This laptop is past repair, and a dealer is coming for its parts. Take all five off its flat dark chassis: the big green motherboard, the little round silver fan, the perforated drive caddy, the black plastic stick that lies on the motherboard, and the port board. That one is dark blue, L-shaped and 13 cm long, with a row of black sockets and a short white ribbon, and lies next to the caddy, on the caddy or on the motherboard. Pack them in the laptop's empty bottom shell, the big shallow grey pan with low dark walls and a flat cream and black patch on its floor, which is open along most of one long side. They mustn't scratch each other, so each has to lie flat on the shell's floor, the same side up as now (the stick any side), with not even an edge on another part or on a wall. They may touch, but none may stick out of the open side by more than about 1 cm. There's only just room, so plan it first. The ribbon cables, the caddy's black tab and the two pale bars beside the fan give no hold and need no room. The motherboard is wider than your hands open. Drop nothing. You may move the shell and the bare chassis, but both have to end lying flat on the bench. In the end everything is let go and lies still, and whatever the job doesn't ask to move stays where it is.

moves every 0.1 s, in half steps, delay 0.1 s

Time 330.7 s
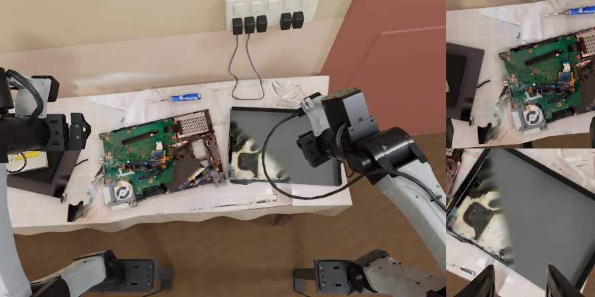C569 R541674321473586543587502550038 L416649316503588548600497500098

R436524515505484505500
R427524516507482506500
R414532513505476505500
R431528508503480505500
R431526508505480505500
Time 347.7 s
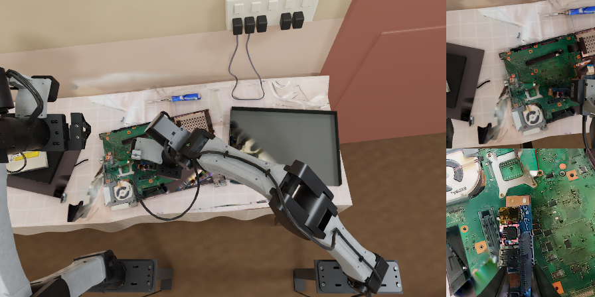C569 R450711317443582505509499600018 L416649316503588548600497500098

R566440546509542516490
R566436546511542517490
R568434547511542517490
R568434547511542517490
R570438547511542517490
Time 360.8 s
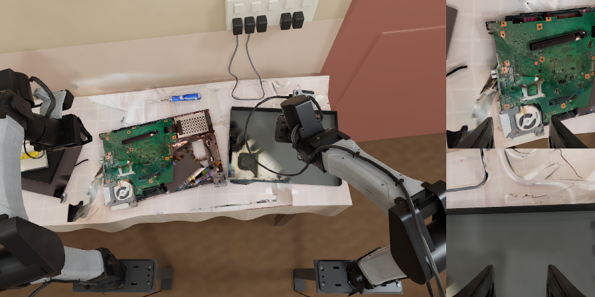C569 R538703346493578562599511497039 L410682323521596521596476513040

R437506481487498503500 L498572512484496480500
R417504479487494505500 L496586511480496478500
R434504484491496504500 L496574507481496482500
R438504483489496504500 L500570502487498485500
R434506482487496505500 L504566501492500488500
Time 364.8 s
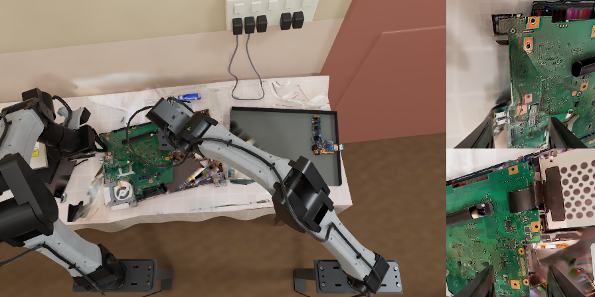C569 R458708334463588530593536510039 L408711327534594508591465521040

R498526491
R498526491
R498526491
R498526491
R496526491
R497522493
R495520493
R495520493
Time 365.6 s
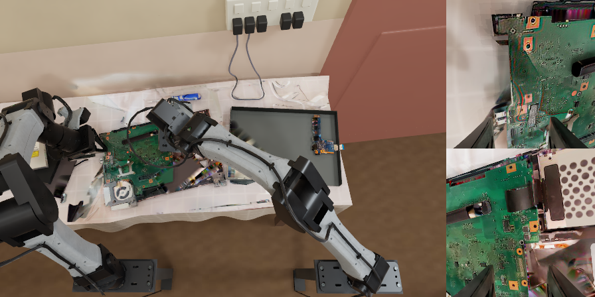C569 R458709334463588529593536510039 L408711327534594508591465521040

R495520493
R497520493
R497520493
R497520493
R495520493
R497520493
R497520493
R497520493
R497520493
R497520493
R497520493
R497520493
R497518493
R497514495
R498506498
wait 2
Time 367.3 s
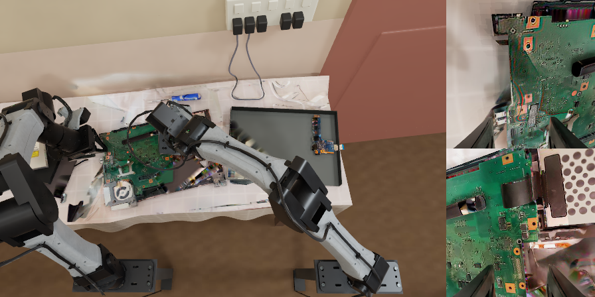C569 R458711333464589528593535510039 L408711327534594508591465521040

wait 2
R500508500 L500512500
R500520500 L500524500
R498530500 L502532502
R496528501 L500530510
R493522505 L497524516505500503500
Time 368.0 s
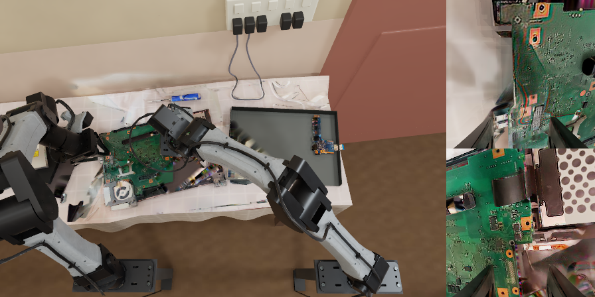C569 R458715333464589528593534510039 L409715325535593505591464522040

R495516503 L496514518505500503500
R491512502 L501510516505498503500
R487510501 L505508513505498503500
R487508501 L508506512
R481502502 L511504515
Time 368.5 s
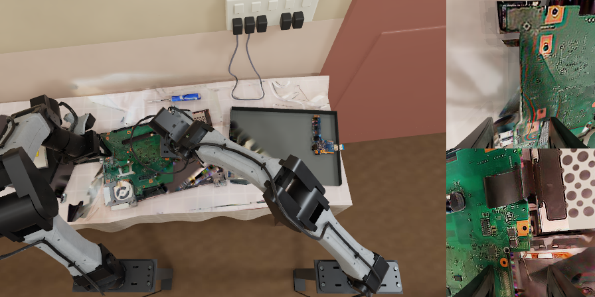C569 R458718333464589528593534510039 L409718325535593506591465521040

R479500502 L513500517505498503500
R483500503 L511500517
R492500500 L505498513
L501496513504496503500
L500494512504496503500
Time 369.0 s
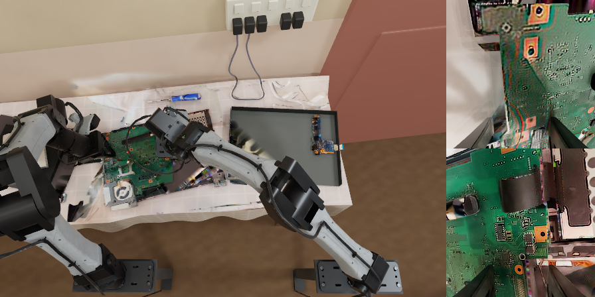C569 R455718334463588528593535511039 L411719326535594505591465520040

L500494512
L500494512
L500494512
L500494512
L500494512
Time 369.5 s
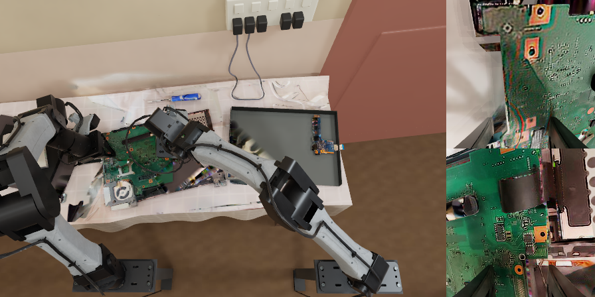C569 R455719334463589528593535511039 L411719326535594505591465521040

L498494512
L496494509
L496494509
L496494507
L496494507
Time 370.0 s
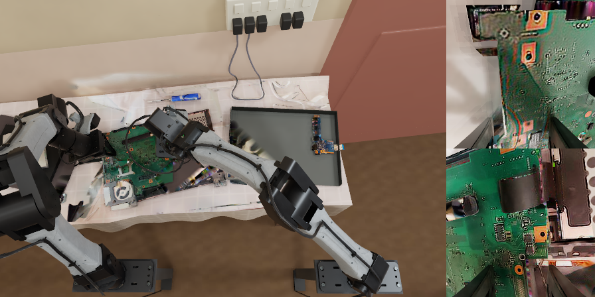C569 R455719334464589528593535511039 L411719327535594506591465522040

L496494507
L496494507
L496494507
L496494507
L497494505
L497494505
L497494505
L497494505
L497494505
L497496505
L497496505
L497496504
R493502494499498504500 L504496503502502500500
R487504491497496504500 L512496502500502498500
R476500487496494507500 L518496502499502494500
R467498483498492512500 L522496501500502490500
R463496480497490514500 L527494499500502488500
R457492479499490516500 L531494498501502486500
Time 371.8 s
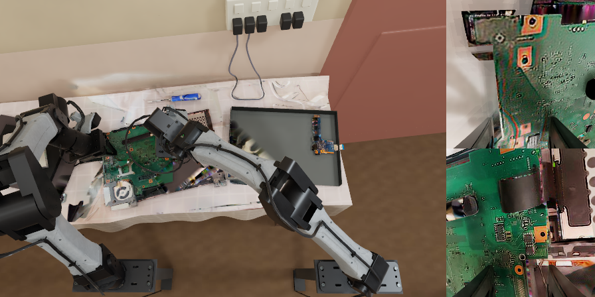C569 R455719334464589528593534511039 L412719327534594506591465521040

R453490478498488518500 L535492499499502485500
R448486475498488520500 L537492499499502484500
R444484474499486522500 L541492498500502482500
R438480473499486524500 L543490499500502480500
R437480471499486524500 L546490497500504480500
R436480473499486524500 L546490497500504480500
R436480473499486524500 L546490497500504480500
R436480473499486524500 L546490497500502480500
R436478473499486524500 L546490497500502480500
R436478473499486524500 L546490497500504480500
R436478473499486524500 L546490497500504480500
R437480471499486524500 L546490497500504480500
R436478473499486524500 L546490497500504480500
R432466474501486527500 L545486499500504480500
R429454477504484531500 L547480501502504478500
R423440478506484532500 L545472501502504478500
R419426479507484534500 L545464501502504478500
R419420477505486534500 L543458499502504478500
R417414475505486534500 L542454496502504478500
R419408475505486534500 L542448492502504478500
R420402473507484534500 L542438492502502478500
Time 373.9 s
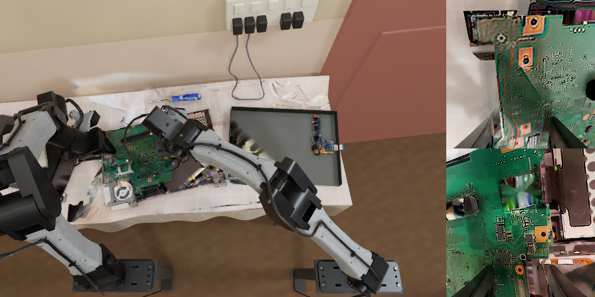C569 R454717334464589528593534510040 L412718328534594506591465521040

R420400473507484534500 L542436492502502478500
R420400471507484534500 L542436492502504478500
R422410472505484534500 L545448491501504478500
R422424472505484534500 L545460489501504478500
R423432470505484534500 L545468489501504478500
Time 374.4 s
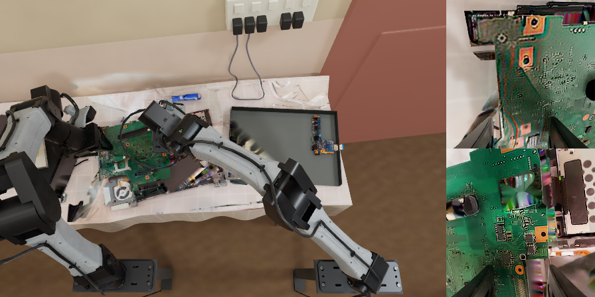C569 R454711334464589529593535510040 L411712328534594507591465521040

R420436471505484534500 L545472489501504478500
R422436472505484534500 L545472491501504478500
R420436471505484534500 L545472491501504478500
R420436471505484534500 L545472491502504478500
R420434471505484534500 L545472491502504478500
R434432474505484534500 L556468495502504478500
R446428477507486534500 L568464498502506478500
R473422480507488534500 L594456501502508478500
R495398487509490537500 L615450505502510478500
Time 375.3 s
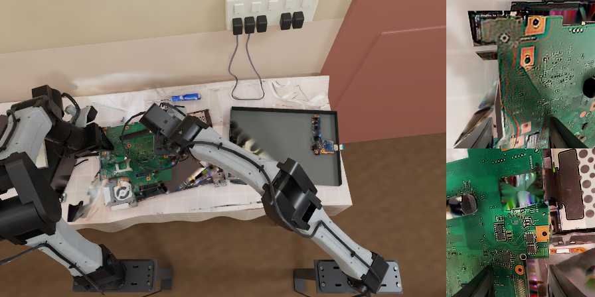C569 R456715332467590527594532509040 L413711328534594506592465520040

R506362501513494544500 L625446507504510478500
R513354515515496544500 L631444511502508478500
R496360520519494547500 L614448509502506478500
R496364522519494547500 L614450509502504478500
R498370518521492545500 L615452505501504478500
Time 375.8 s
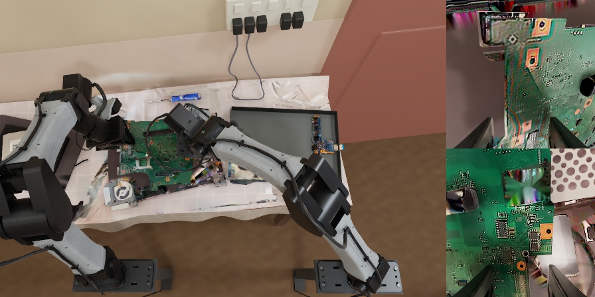C569 R471713331471592525596529503040 L428707331534594505593466513040

R495376515519490545500 L611454505501506478500
R498378520521490545500 L617456508502506478500
R501382523521490545500 L619460508502506478500
R496390520522490543500 L613466507501506478500
R500392520522490543500 L616470510501508478500
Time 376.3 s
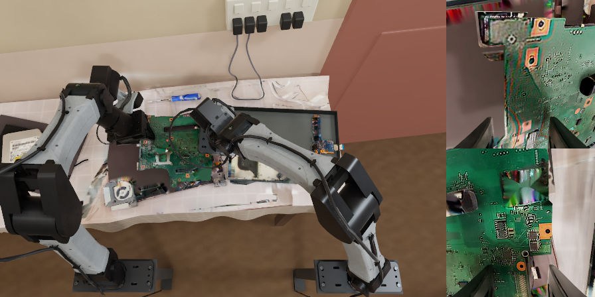C569 R487709332472592527595530498040 L445703333534594504593465509040

R501396523524490542500 L618474514501508478500
R498400520522490541500 L614484511499508477500
R504404521523490539500 L618490510498510479500
R508408522523490539500 L622490511498510479500
R502408521524488540500 L618488514500510480500
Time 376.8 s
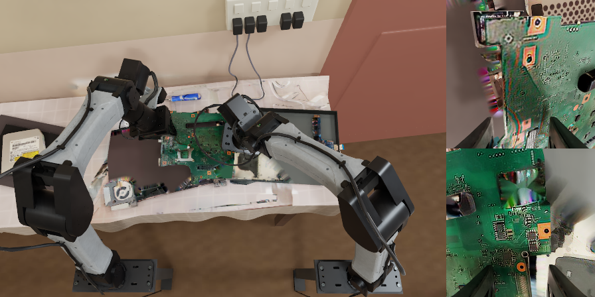C569 R502708333473592529595530493040 L460701335535593503593464504040

R505408524524488540500 L622488515500510480500
R507410526524488540500 L622488515500510480500
R501412525524488540500 L618488514500510480500
R505414524525488538500 L620488511500510482500
R508416522525486538500 L623488509500510482500
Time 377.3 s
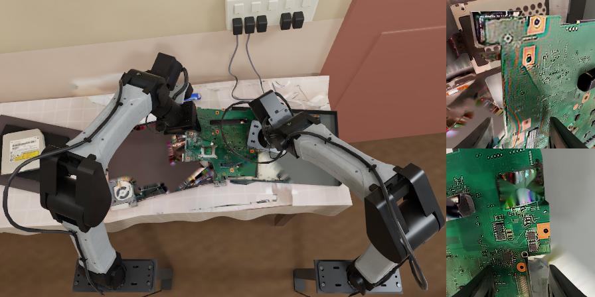C569 R518707334475592530595530488040 L476700338537593501593463500040

R501418523527486536500 L619488508500510482500
R507420524527486536500 L621490507500512482500
R509422524527484536500 L624490505499512484500
R503422523525484536500 L618490504499512484500
R507424524526484534500 L622490501499512484500
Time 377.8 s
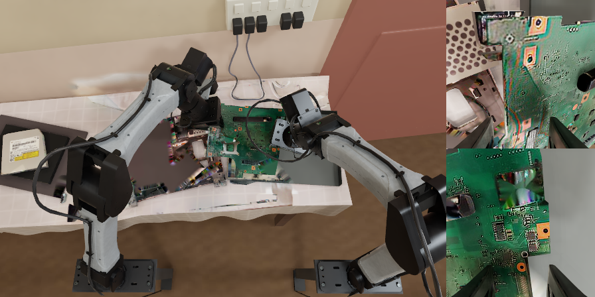C569 R534707335476592532594531482040 L492700341538593500592462496040

R504428521526482532500 L619490498499512484500
R503430517524482532500 L617490498497512483500
R480432516524480532500 L595492493497512483500
R470434514524478532500 L586496489497510485500
R465438511524478532500 L580498486497510485500
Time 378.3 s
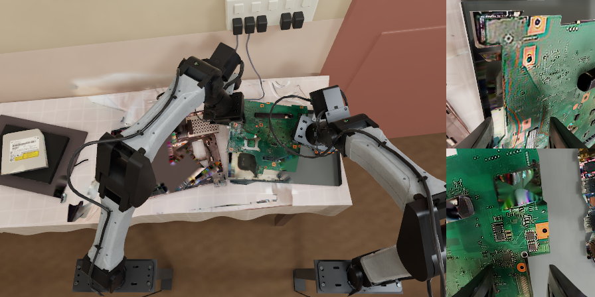C569 R547706337478591534593531478040 L504699344538592500592462492040

R471440512522480531500 L584498487497512483500
R469440514524480532500 L584498489499512484500
R462440515524480532500 L578498489499510484500
R456440513524480532500 L570496488499510484500
R450442516525478530500 L564502487499510484500
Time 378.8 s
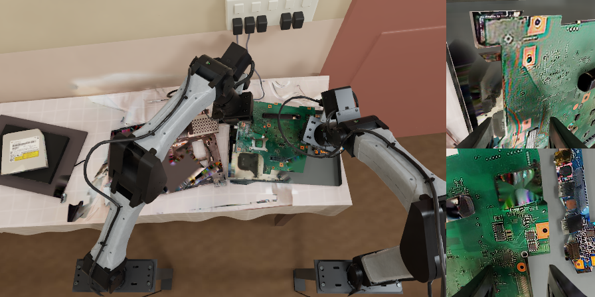C569 R552707337478591534592531478040 L510700344538593498592462492040

R443448517525478530500 L560506488499510484500
R443452517525478530500 L557510489502510482500
R443454517525480530500 L557512489502510482500
R443452519525480530500 L557510489502510482500
R443448521525480530500 L559502492502510482500
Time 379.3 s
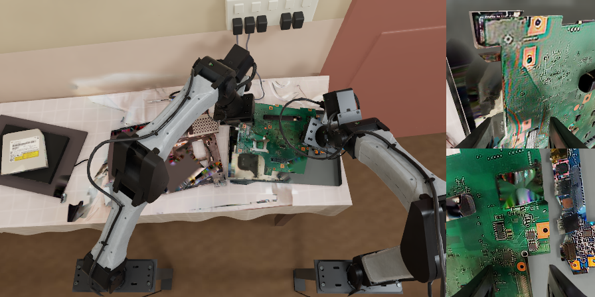C569 R553708336477591534593531479040 L511702344537593497593463492040

R443444521525480530500 L559498492504510480500
R445444521525480530500 L559498492504510480500
R445444521525482530500 L559496492504510480500
R443444519525482530500 L559496492502510480500
R443444519523482529500 L559494492502510480500
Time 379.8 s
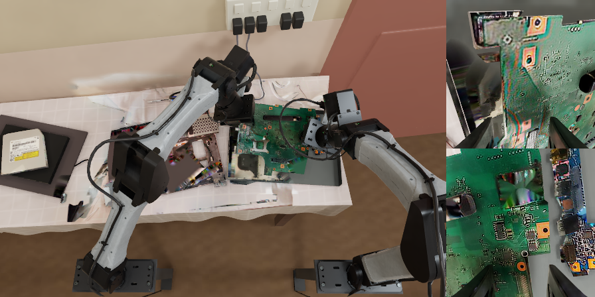C569 R553708336477591534593531479040 L511703344537593497593463492040

R443444519523482529500 L559494490502510480500
R443444519523482529500 L559494490502510480500
R443442519523482529500 L559494490502510480500
R441446518523482529500 L555504491502510480500
R439450518523482529500 L553512491502510480500
R439454518523482529500 L551520490502510480500
R437456518523482529500 L551516492504510480500
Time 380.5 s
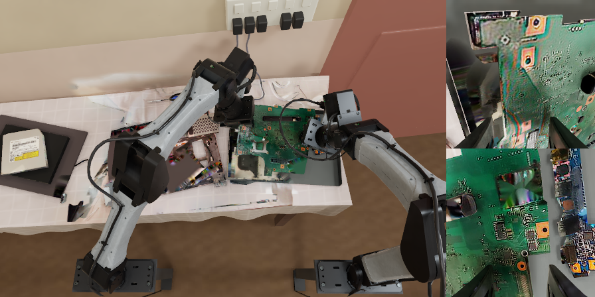C569 R553708336477591535592532479040 L510706343536593496593464492040

R437462518521482529500 L552508496506510479500
R438468516521482529500 L553500499509508477500
R440476514519482528500 L555498501509508477500
R440484514517482528500 L555496501509508475500
R440486516517482526500 L555494501509510475500
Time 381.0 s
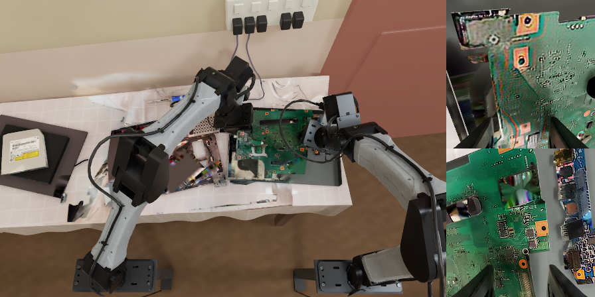C569 R552710337476590537592533480040 L510713342535594494593465493040

R440488516517482526500 L555498501509510475500
R440478516519482526500 L555486501509508475500
R440478516519482528500 L556486503509508475500
R440476514519482526500 L556484503509508475500
R440478514517482526500 L556486503509510475500
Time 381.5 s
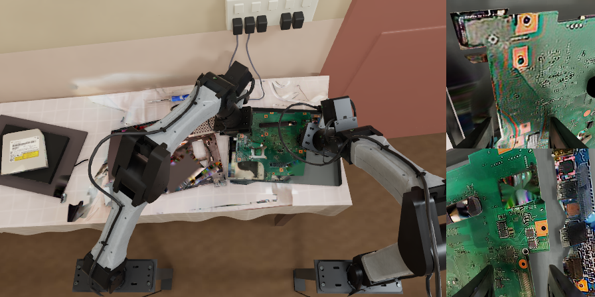C569 R552714337476590537592533480040 L509717342535594494593465493040

R440480514517482526500 L557490502509510475500
R440482514517482526500 L556492503509510475500
R440482514517482526500 L556492503509508475500
R440474514517482526500 L556486503509508475500
R440468514515482526500 L556482503509508475500
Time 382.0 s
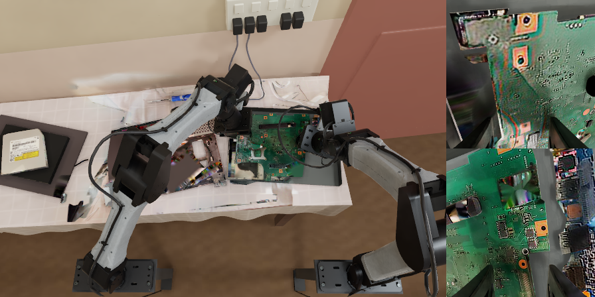C569 R552718337475589537592534480040 L509720342535594494593465493040

R440464514515482526500 L558478504509510477500
R440464512515482526500 L558476504509510477500
R440462512515482526500 L558474504509510477500
R440462512515482526500 L556474503507510477500
R440462512515482526500 L558474504507508477500
R440462512515482526500 L558474504509508477500
R443470509513482525500 L557482502507508477500
R444478505511482525500 L553490501506508479500
R454484503510486520500 L540492504506506483500
R463488503509488518500 L529494506506504489500
R465488501509488516500 L529494506504504489500
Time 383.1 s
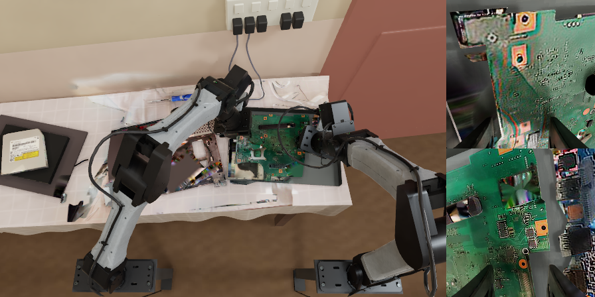C569 R552718337475589537592534481040 L509720342535594495593465493040

R472492498507490514500 L521494506506504491500
R478496498506492511500 L514496509506502493500
R482498496504494509500 L510496510505502495500
R487500495502494509500 L506498509505500497500
R491502494503496507500 L500498510504500499500
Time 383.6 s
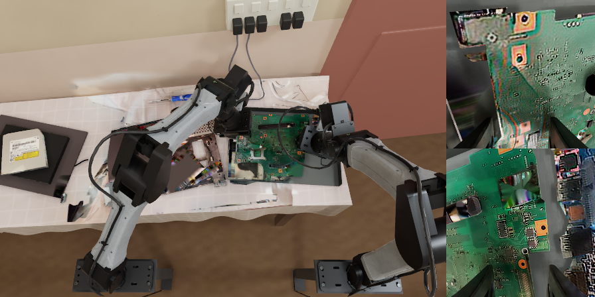C569 R552719337475589538592534481040 L509720342535594495593465493040

R495504493501496504500 L494498511
R500504492 L489498512504500503500
R499502494 L489498512
R499500494 L492498511
R501498496 L494500511
R501498496 L494500511
R501498496 L494500509
R499498494 L494500509
R499498496 L494500509
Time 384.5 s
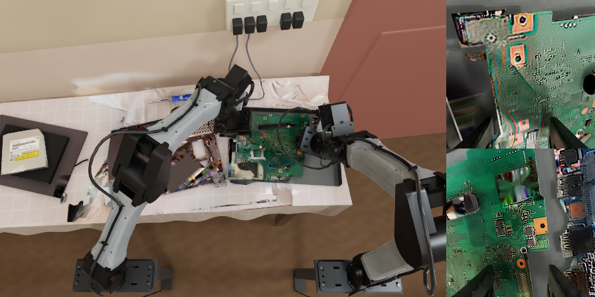C569 R552720337475589537592534481040 L509720343534594495593465493040

R499496496 L494500511
R499496496 L494500509
R499496496 L494500509
R499496496 L494500509
R499496496 L494500509
R499496496 L494500509
R499496496 L494502507
R499496496 L494502507
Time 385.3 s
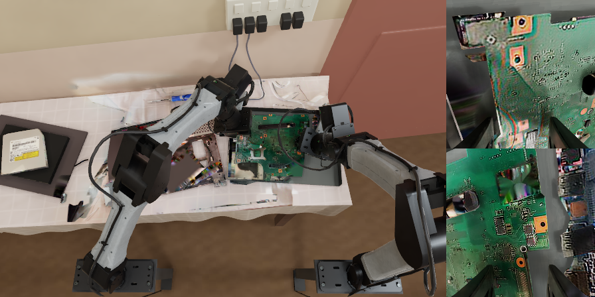C569 R552720337473589538592535482040 L509720343534594496594465492040

R499498496 L494502507
R500498498 L494502507
L495502505
L494502507
R501498496 L495502505
L495502505
L495502505
L495502505
L495502505
L495502505
R507496493498496500500 L496484507504500499500
R515492489498490500500 L498464510509500496500
R509492475498492500500 L496434509514502493500
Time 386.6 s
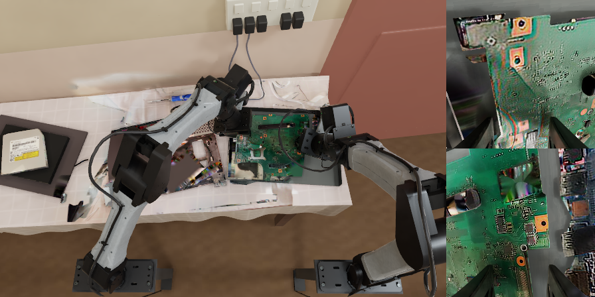C569 R552720336472588538592536484040 L509720343534594496594466492040

R505494464 L494406511521506488500
R497494465 L490392508523506486500
R494494462 L463412490520520492500
R488494461 L440446475517532497500
R490492471 L444480474510530502500
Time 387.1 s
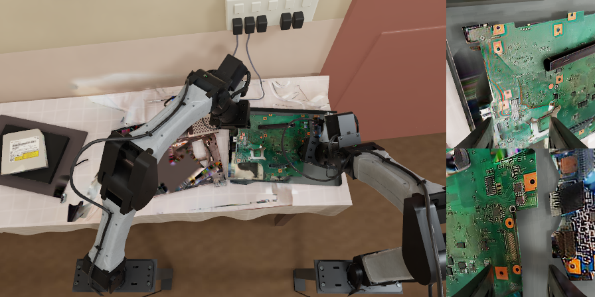C569 R552720329470589535592536487040 L507706343539592504591462483040

R491494484 L437492469509536504500
R491494492503506496500 L436492464512542502500
R495496497503506496500 L446488464510536502500
R493494503505506497500 L443478468512540500500
R494496509505506497500 L440478465514544501500
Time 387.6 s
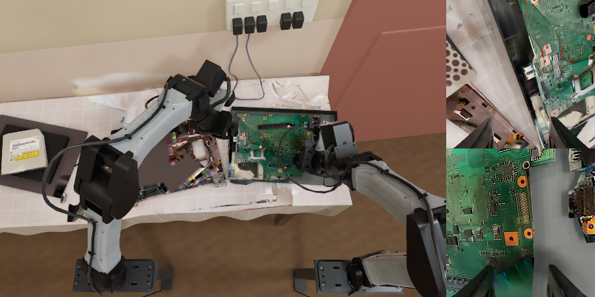C569 R550720323469589534592537488040 L494706338535594500588467464040

R496496511505506497500 L446486464510536502500
R493496515505506497500 L441488461510540502500
R492496517504506499500 L435488460510544502500
R492496519505506497500 L444492464507536504500
R491496523505506497500 L436490462509540504500
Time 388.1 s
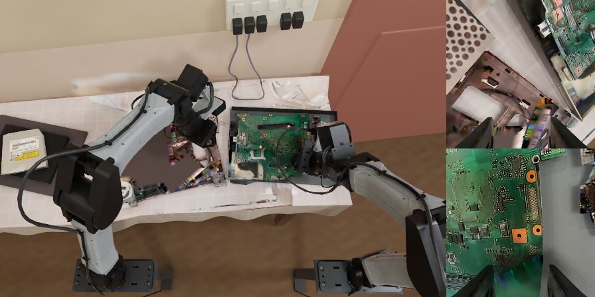C569 R548719323469589534592537488040 L483705332533595497578472444040

R488496526505506497500 L431490457511544504500
R490496527505506497500 L441494457507538506500
R488496530505506497500 L433492458509540506500
R483496531504504499500 L432494455509544506500
R484496529504504499500 L439498457505536505500
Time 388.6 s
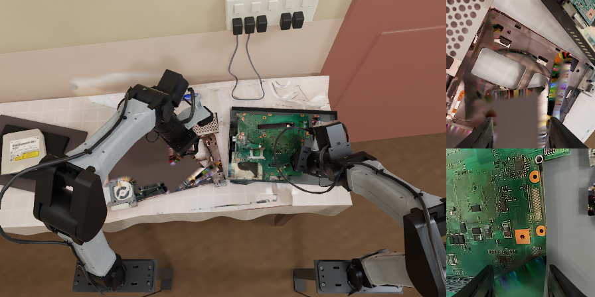C569 R547720323470589535592536488040 L473704327530595496565477428040

R484496529504504499500 L434494456507538507500
R482496529504504499500 L430496453509544508500
R482496529504504499500 L440498453505538507500
R482496529504504499500 L434496452505540507500
R482496529504504499500 L430498451507544507500
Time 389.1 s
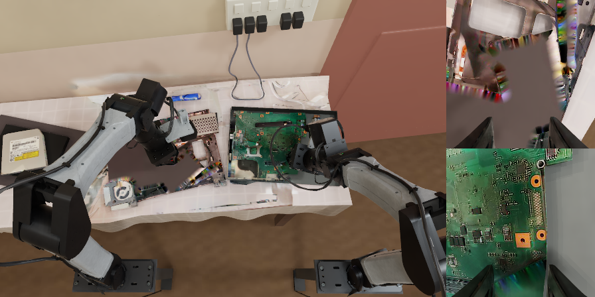C569 R545720325470589534593536488040 L460704321524597495547484413040

R484496527504506499500 L440500453503536507500
R487496526504506499500 L435498450505540507500
R491496523504504499500 L431498449505546507500
R491496523504504499500 L441502451503538507500
R491496523 L437500448503540507500
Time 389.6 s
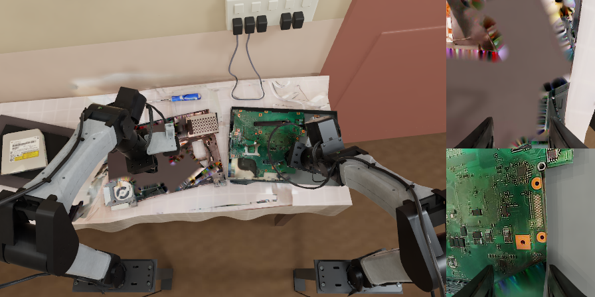C569 R543720326470589535593536488040 L447703315519598496527491404040

R491496523 L434502445505546507500
R492496521 L443504449501538506500
R494496521504504499500 L438502446502542509500
R494496517 L439502449503544507500
R497496516 L445504448501538506500
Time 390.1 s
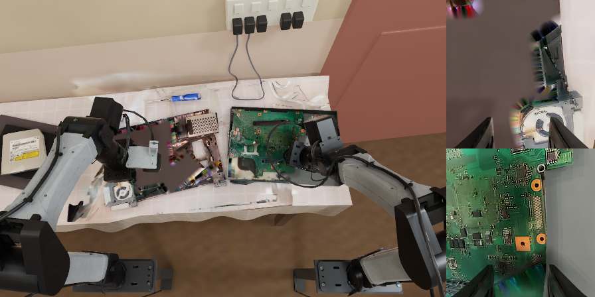C569 R543720327470589535593536487040 L436703309513599498506497400040

R497496516 L454516454499534506500
R497496516 L468528459497530504500
R497496516 L471536461495526503500
R497496516 L475532470500520502500
R497496514 L483522482502516500500
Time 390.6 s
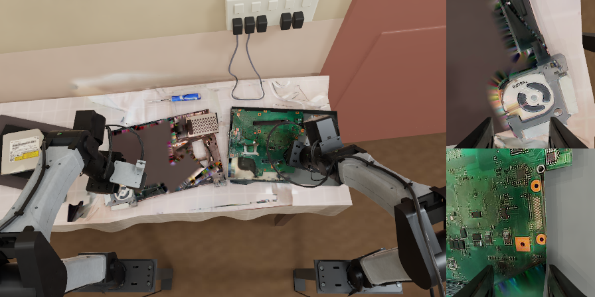C569 R543720327471589535592536487040 L427706303509600496489497401040

R498496512 L491520486502512500500
R498496510 L496520489502508500500
R496496507 L500524488
R497496505 L501524486
R497496505 L500524488
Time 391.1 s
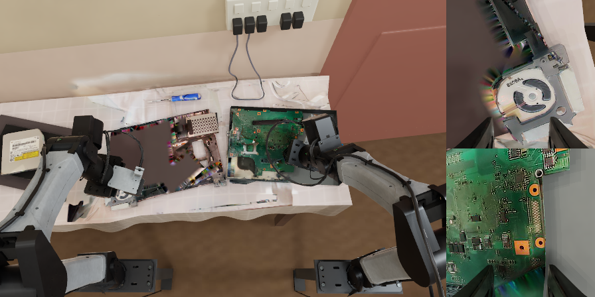C569 R543720328471589536593535486040 L425710302508600498483499401040

R497496505 L500522488
R497496505 L503516486
R497496505 L503514486
R497496505 L501512484495498497500
R497496505 L502512482495498497500
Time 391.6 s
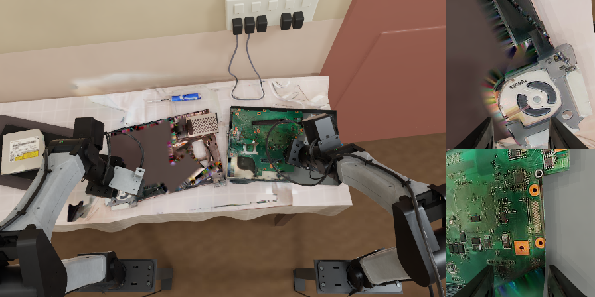C569 R543720328472589536593535486040 L425711303507600500482501402040

R497496504 L502512480493500496500
R499496504 L504512480493500496500
R499496504 L504512480493500496500
R499496504 L504512480493498496500
R499496504 L504512480493498496500
R499496504 L504512480493498496500
R499496504 L504512480493498496500
R500496502 L504512480492498498500
R499496504 L504510482495500497500
R499496504 L502506488
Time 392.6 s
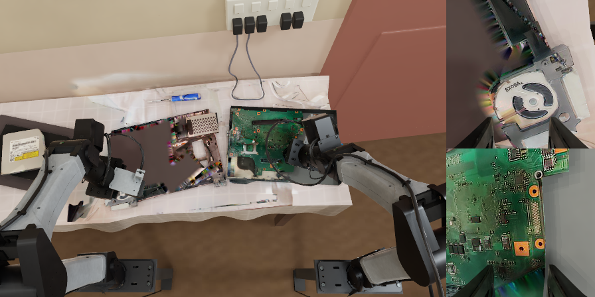C569 R543720329472589536593535486040 L425712302507600498482500402040

R500496502 L502504490
R500496502 L504502493
R500496502 L503502495
R500496502 L503502495
R500496502 L503502495
R500496502 L503502495
R500496502 L505502495
R500496502 L505502495
L505502495
L505500495
L505500495
L505500495
R497480504505500503500 L505500495
R496460507511500504500 L505500495
R492434519515510507500 L503500496
R486416528516518510500
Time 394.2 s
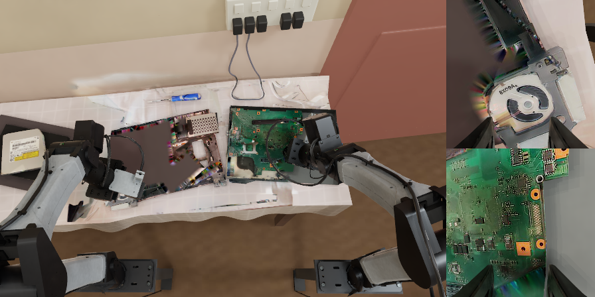C569 R542717330471587539592537487040 L425713301508600497483499402040

R487438526503532507500
R493474515484542501500
R502508502468550496500
R509528496460554494500
R514540491457556491500
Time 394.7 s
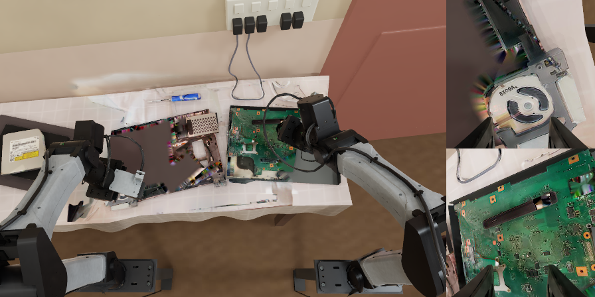C569 R535701340471581551585546475040 L425713301509600497482499402040

R517540487455558491500
R517536489457558491500
R517534487457558489500
R520534484455558489500
R520534484455558489500
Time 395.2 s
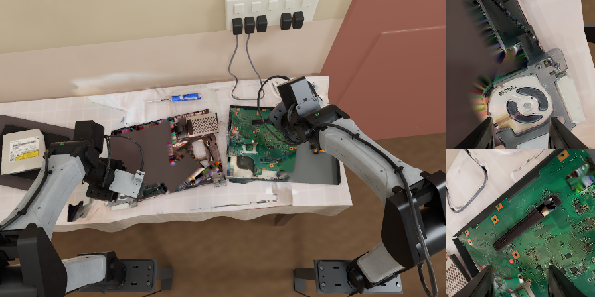C569 R533700346482587545573543447040 L425713301509600497482499402040

R522534480456556487500
R523534478454556486500
R521534476454556486500
R522534474452556486500
R523534470452556484500
